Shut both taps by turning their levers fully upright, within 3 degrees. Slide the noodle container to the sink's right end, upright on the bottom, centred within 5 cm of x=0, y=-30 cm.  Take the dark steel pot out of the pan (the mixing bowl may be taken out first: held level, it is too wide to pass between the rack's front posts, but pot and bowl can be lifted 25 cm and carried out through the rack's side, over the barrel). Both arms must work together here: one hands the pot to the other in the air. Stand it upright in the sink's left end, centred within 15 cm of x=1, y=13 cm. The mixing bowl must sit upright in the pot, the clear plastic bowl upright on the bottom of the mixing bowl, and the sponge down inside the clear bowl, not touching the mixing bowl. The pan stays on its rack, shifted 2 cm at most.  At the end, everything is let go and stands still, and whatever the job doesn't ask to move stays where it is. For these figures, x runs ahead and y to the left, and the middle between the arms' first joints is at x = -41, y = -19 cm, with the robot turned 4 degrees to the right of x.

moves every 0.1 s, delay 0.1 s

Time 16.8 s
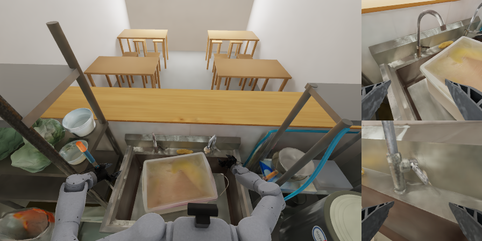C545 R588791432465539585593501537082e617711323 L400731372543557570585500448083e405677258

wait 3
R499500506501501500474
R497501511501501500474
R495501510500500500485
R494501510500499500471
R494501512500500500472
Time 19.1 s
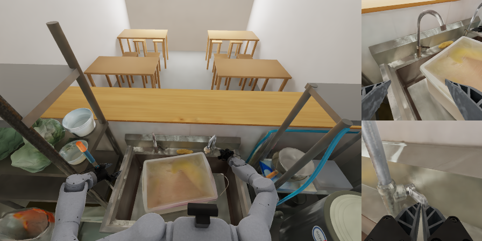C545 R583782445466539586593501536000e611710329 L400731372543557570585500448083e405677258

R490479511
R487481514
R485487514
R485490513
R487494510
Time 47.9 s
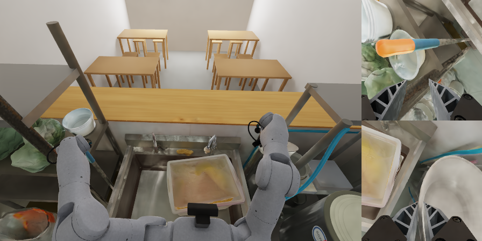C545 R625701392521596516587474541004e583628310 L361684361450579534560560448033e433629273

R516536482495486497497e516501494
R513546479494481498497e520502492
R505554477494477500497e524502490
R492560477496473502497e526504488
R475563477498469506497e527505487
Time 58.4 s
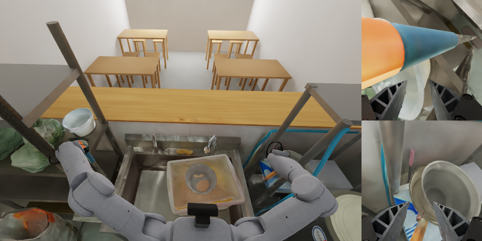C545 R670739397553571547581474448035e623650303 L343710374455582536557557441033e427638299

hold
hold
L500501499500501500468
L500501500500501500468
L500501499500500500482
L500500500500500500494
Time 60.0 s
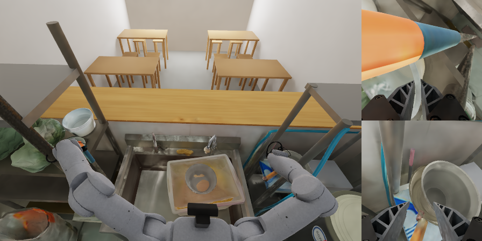C545 R670739397553571547581474448035e623650303 L342704374455582536556558440007e428637299

L497444513505501506494
L498440514506501507494
L506438513508500508494
L513440511509500509494
L527446508507501508494
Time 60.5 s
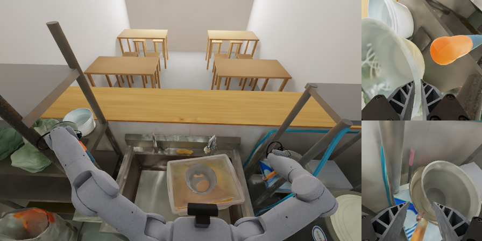C545 R670739397553571547581474448035e623650303 L342677379445572543549569446007e434632298

L537453505505501506494
L546459504504501504494
L550462503503501503494
L552464503502501502494
L552464502501501502494
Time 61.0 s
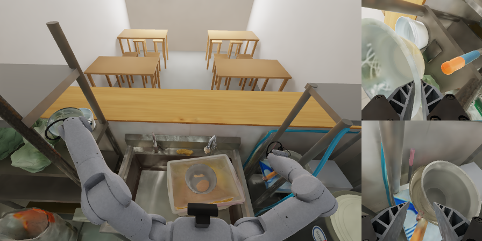C545 R670739397553571547581474448035e623650303 L361656381440564548543576451007e448623291

L532478502
L512491502
hold
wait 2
L500506499499501499494e496500496
L502521496497507496494e485502487
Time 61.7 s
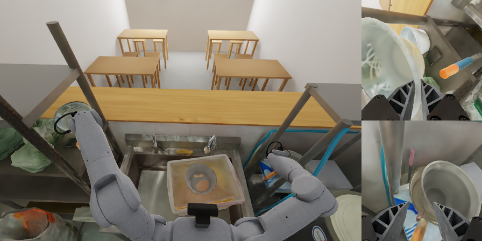C545 R670739397553571547581474448035e623650303 L372649382440563549541577451007e454621287

L508541493495516492494e470506475
L521557493493526488494e457513465
L542564497493534487494e448522461
L565560501496542488494e445532460
L586548503499548490494e445540463
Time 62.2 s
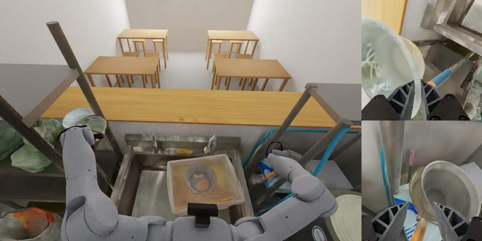C545 R670739397553571547581474448035e623650303 L383673380472576559525565428007e438627274

L595533500503550494494e449546471
L596517497507548499494e456547479
L586505493509542502494e464544488
L568498492508533503494e474535495
L542496494506521503494e485522499
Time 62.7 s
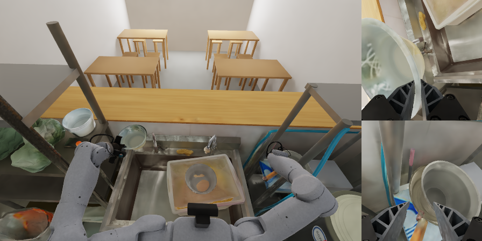C545 R670739397553571547581474448035e623650303 L426686380525573563468568434007e417647262

L518496498503509501494e494509500
L505497500
hold
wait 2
L500503500e498503500
L499513500498500499494e494509502
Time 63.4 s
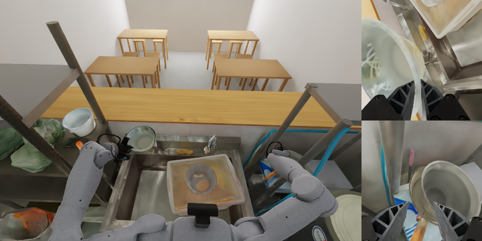C545 R670739397553571547581474448035e623650303 L433686379532571562459570441007e413653262

L500528499496501498494e488519506
L504542499494502497494e483529510
L512553500492504496494e480537516
L523560500492506496494e480543522
L536564500491509497494e482549529
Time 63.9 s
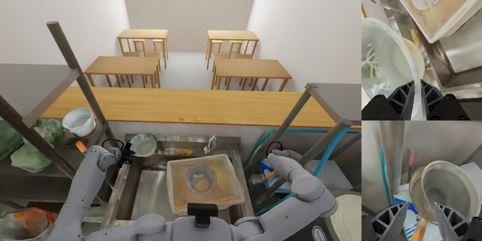C545 R670739397553571547581474448035e623650303 L435704379536576555459566436007e407664267

L550564500491512498494e486551536
L563560499492515499494e492552543
L573555496494518501494e499550548
L580546494496520502494e506546551
L584536491498521504494e513541554
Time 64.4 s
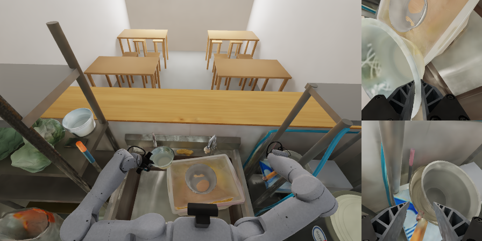C545 R670739397553571547581474448035e623650303 L461734380545582535444556439007e402688286

L583528488501521505494e519534553
L579520484503520505494e523527550
L571514482504519506494e525521546
L561508482505517506494e526515541
L550504484505514505494e523509533
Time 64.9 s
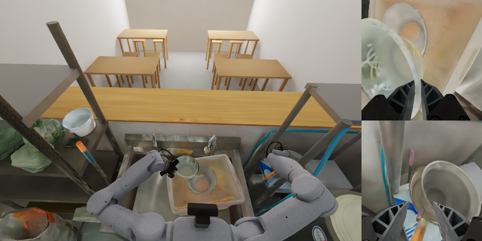C545 R670739397553571547581474448035e623650303 L497746375545586522422550462007e410703310

L537502487504511503494e518505524
L522501491502507502494e511503514
L508501496501503501494e505501506
L502500499
hold
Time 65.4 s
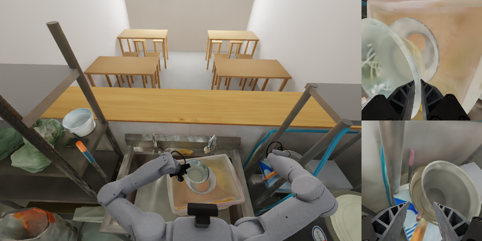C545 R670739397553571547581474448035e623650303 L510747371544587521416548475007e417706320

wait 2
L504509502e502502502
L513530507499500499494e508508506
L522555510497499498494e514514510
L524573506496500499494e517518511
L520573500497502500494e517517510
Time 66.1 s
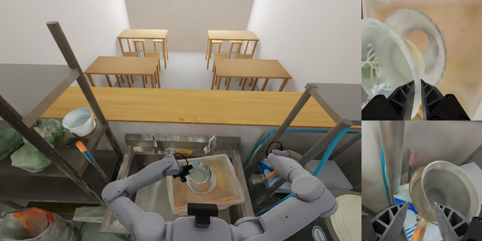C545 R670739397553571547581474448035e623650303 L516761376546586521417550475007e419709322

L512552496e512512506
L504524496e505506502
L501506499
hold
hold
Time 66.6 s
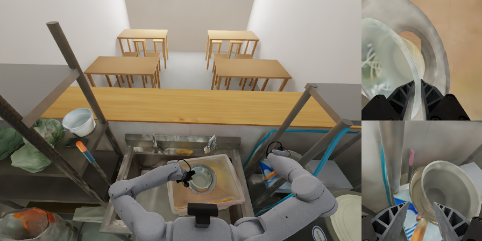C545 R670739397553571547581474448035e623650303 L521778375546587518417550475007e424713325

hold
L500501500500500500514
L500500500500500500514
L500500500500500500511
hold
hold
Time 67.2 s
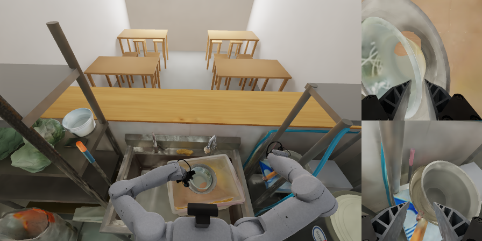C545 R670739397553571547581474448035e623650303 L521778375546587518417550475020e423713325

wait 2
L492486497
L485472495
L481462496
L480461495
L478459494502500500505
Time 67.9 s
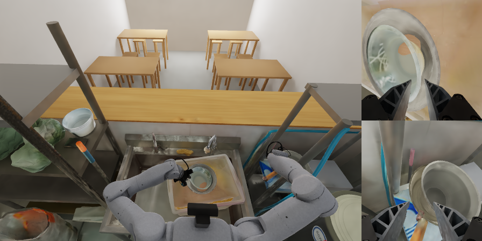C545 R670739397553571547581474448035e623650303 L515768372546587517417549475020e419709322

L477457494502500500505
L486473497
L495489501
hold
hold
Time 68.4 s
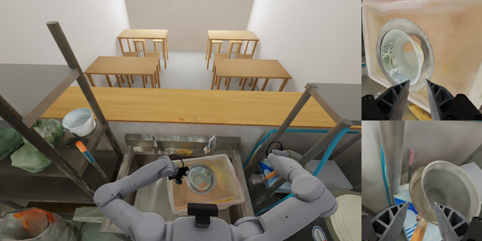C545 R670739397553571547581474448035e623650303 L509755370546587519417550475024e413703316

hold
L502500500498499498500e500501500
L510502501493496491500e500506499
L518504507487490482500e501512497
L522505514482483475500e501517494
L519505527480476470500e501521491
L509506542479470467500e501524488
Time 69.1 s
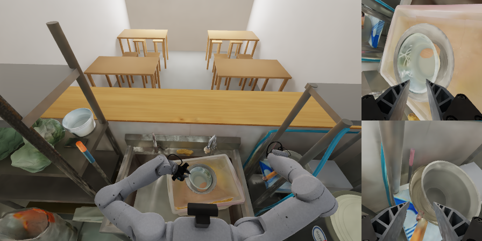C545 R670739397553571547581474448035e623650303 L517755374568572514441565452024e414707315

L491512557478464467500e501525486
L470521567479459470500e501524484
L451531568482457474500e501522483
L437540561484459480500e500520482
L432544548486464486500e501517484
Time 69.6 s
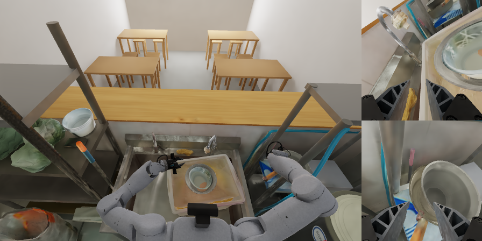C545 R670739397553571547581474448035e623650303 L505762404579536550525555420024e414718308

L439538533490471490500e500512487
L460527517494482495500e500507491
L483513505497493499500e500503496
L497502501
L500500501
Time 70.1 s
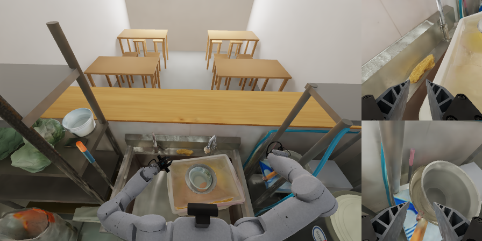C545 R670739397553571547581474448035e623650303 L484774415562535570558540429024e414723303

hold
hold
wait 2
L499499502501499499500e501501500
L499495509501495496500e502503502
L499489519501490492500e505505505
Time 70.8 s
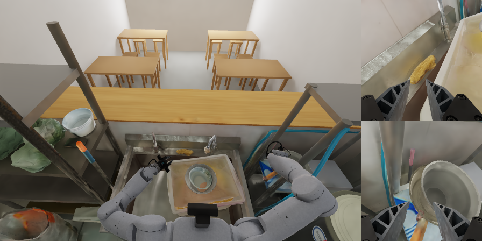C545 R670739397553571547581474448035e623650303 L484774417561533572560540431024e415723304

L498485527501486489500e508507508
L495484533501482487500e511508511
L492486535500478485500e514509513
L488490535499476484500e516510514
L485496533497474484500e518510515
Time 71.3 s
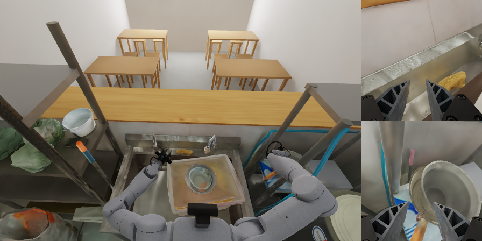C545 R670739397553571547581474448035e623650303 L479766432540520589586524456024e419727308

L481504529494473484500e519510516
L482511522492473485500e520509516
L482518514489473487500e521508516
L487524506488474488500e521507516
L490526498487476490500e521505516
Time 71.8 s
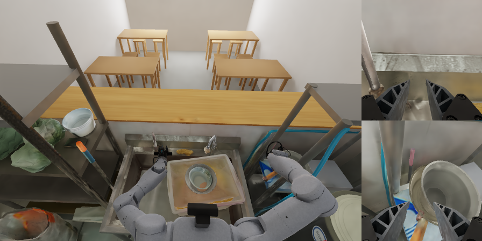C545 R670739397553571547581474448035e623650303 L467772443497527596600495504024e429731316

L495528491486479492500e520504514
L499526488486482494500e519503513
L502524485487485495500e517502511
L504519485489489497500e514501509
L504514488491492498500e510500507
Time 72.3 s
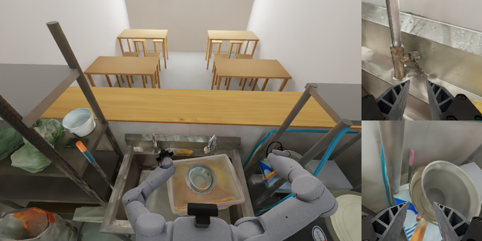C545 R670739397553571547581474448035e623650303 L464785437471551581591488541024e437733322

L503508493495496499500e507500505
L502502498e503500502
hold
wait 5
L498503507500499500493
L497505513500499500493
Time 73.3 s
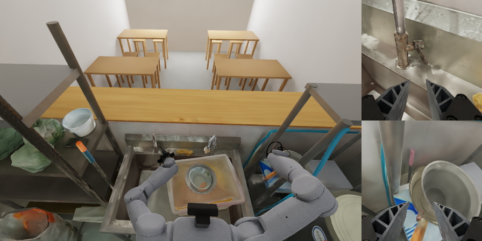C545 R670739397553571547581474448035e623650303 L464789435467557576588489546023e440733324

L497505516500500500488
L496505516500500500492
L496506516500500500492
L496506516500500500495
L496505516500500501493
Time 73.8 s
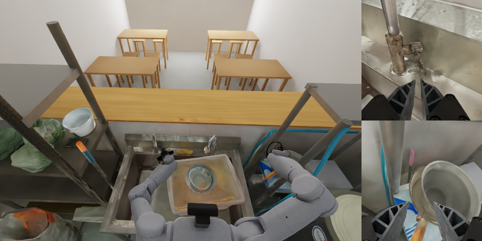C545 R670739397553571547581474448035e623650303 L462792442467557575588489547005e445733328

L496505516
L498499512
L499493508
L501484504
L502478501
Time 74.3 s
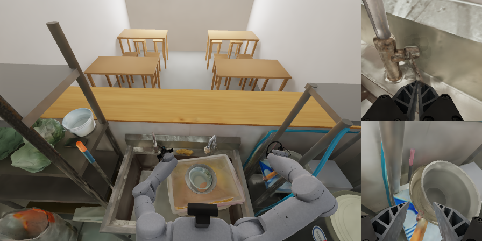C545 R670739397553571547581474448035e623650303 L461793447466557575588491546000e449731331

L502474501
L500473502
L497474506
L495476510
L492478513
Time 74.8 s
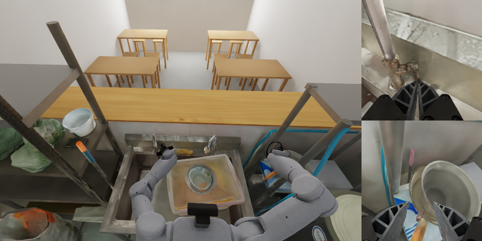C545 R670739397553571547581474448035e623650303 L461783447466557575588491547000e446729332

L490481515
L488486516
L489491514
L491494511
L493496507
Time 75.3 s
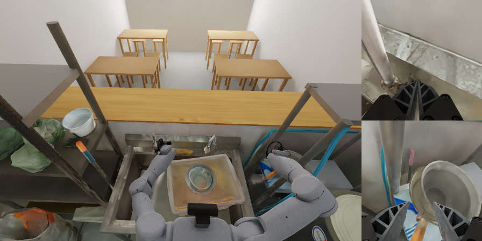C545 R670739397553571547581474448035e623650303 L457777453467557575588491546000e446725334

L493497506
L493498506
L492498506
L492498506
L492499505
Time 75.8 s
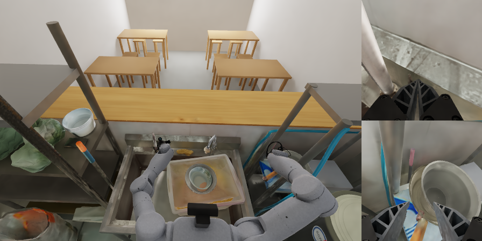C545 R670739397553571547581474448035e623650303 L455776456467557576588490546000e448724336

L493499504
L493499503
L493499501
L493499500
L493499500
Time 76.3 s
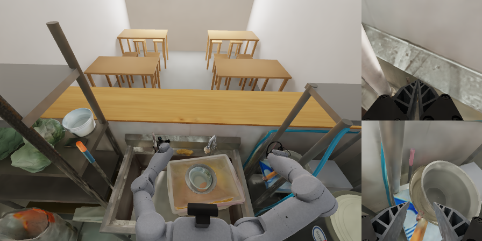C545 R670739397553571547581474448035e623650303 L455776458468557576589490545000e448723336

L493499500
L493499500
L493499500
L494499500
L504493491
L515487482
L523486479
L530481476500501498525
L531476472500501498525
L529471469498504497533
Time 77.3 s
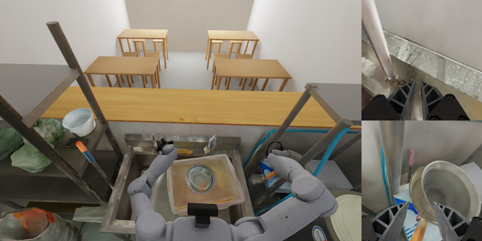C545 R670739397553571547581474448035e623650303 L463769448465557574587491548015e444725333

L526471466496506496518
L518468464494508495509
L517468461491511493500
L512466460491512493500
L511465459491512493500
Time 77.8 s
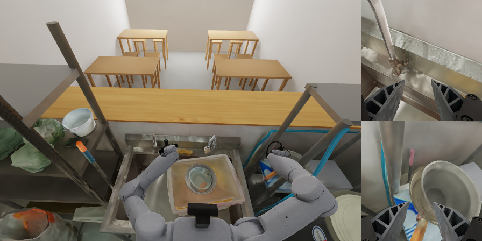C545 R670739397553571547581474448035e623650303 L474755429480569570592489537040e434723328

L511466458490512492500
L511465459490512492500e474472493
L510464460491512493500e473466494
L507464460491512494500
L504478478495507497500
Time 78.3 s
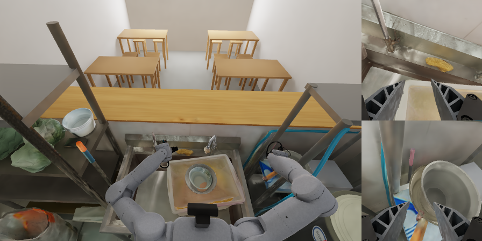C545 R670739397553571547581474448035e623650303 L481740407505583555596481520040e422713324

L500489496
L502498500
L502499499
L502499499
L502500499
L502500500
L499500500e498500498
L492500501501500499500e493498493
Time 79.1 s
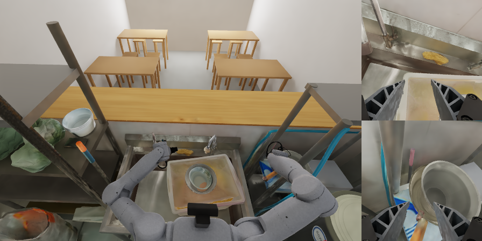C545 R670739397553571547581474448035e623650303 L481736404509584553596480517040e419709322

L481501501501499498500e486495485
L470502501501499498500e479491477
L461501499502499498500e475487470
L454500496e472483463
L449498491502500499500e472478458
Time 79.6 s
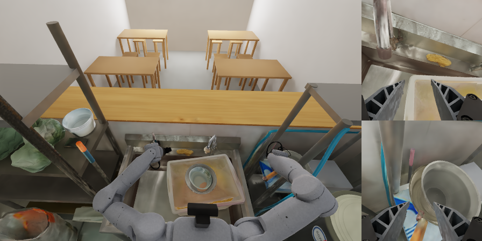C545 R670739397553571547581474448035e623650303 L470736403512582555596475516040e412705312

L447495486e473473452
L445494480501500500500e477467449
L448490475500501500500e482462447
L450488469499501501500e488458446
L455485466498501502500e495456447
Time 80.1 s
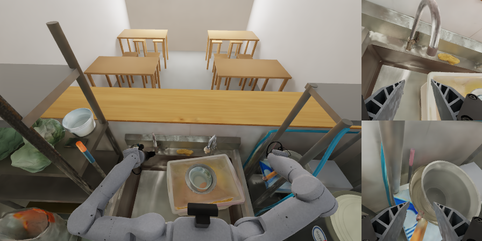C545 R670739397553571547581474448035e623650303 L445732392517581556595473511040e402688286

L462483463497502502500e502453450
L468483461496502502500e508452454
L474482460496501501500e514455457
L480481462495501501500e518457463
L486484465495501502500e520461470
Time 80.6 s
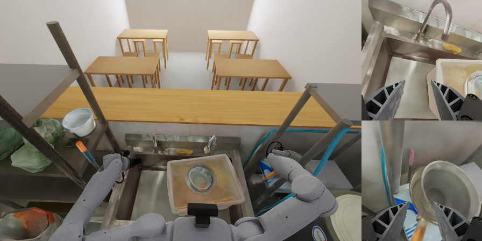C545 R670739397553571547581474448035e623650303 L433724374519584551596473509040e405669266

L491485471496501502500e520467476
L494488476496500501500e518473482
L496491482496500501500e514480488
L498494489e509488493
L500497496e504495497
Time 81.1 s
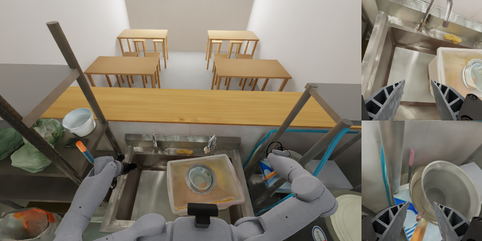C545 R670739397553571547581474448035e623650303 L431718362519587545596474509040e413655256

hold
hold
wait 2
R502502501e500501503
R509506505499501500500e499506509
R518512511e498512519
